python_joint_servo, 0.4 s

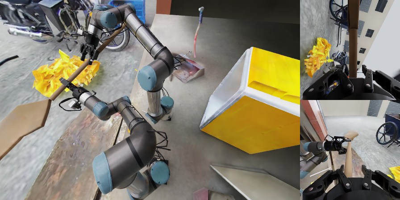R joints 53 -84 62 -55 -44 73, 566 -269 739, 31 67 -68, 91 -42 0, 68. L joints 41 -75 105 -216 -68 80, 633 -110 712, 89 -45 8, 2 22 98, 65. Camera 63 264 1239, 8 -53 -85, -99 -16 0
right.servo_j([0.920, -1.466, 1.082, -0.963, -0.769, 1.272])
right.gripper.move(0.068)
left.servo_j([0.724, -1.301, 1.836, -3.763, -1.194, 1.402])
left.gripper.move(0.065)

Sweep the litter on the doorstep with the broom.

right.gripper.move(0.028)
left.servo_j([0.728, -1.289, 1.819, -3.756, -1.199, 1.401])
left.gripper.move(0.066)
